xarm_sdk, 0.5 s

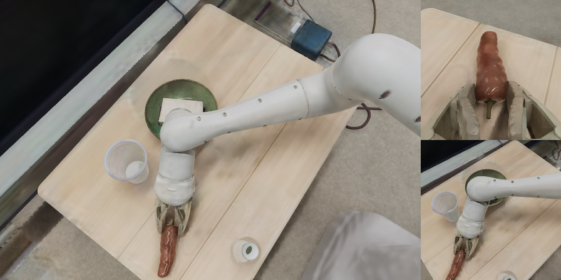R 570 242 19, -31 70 -64, 91 41 0, 36. Camera 458 231 819, 19 -29 -94, -83 -56 0
arm.set_servo_cartesian([570.1, 241.7, 18.9, -179.9, -50.0, 113.8])
arm.set_gripper_position(177)

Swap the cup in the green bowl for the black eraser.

arm.set_servo_cartesian([583.8, 238.0, 71.8, -188.6, -45.8, 127.8])
arm.set_gripper_position(0)
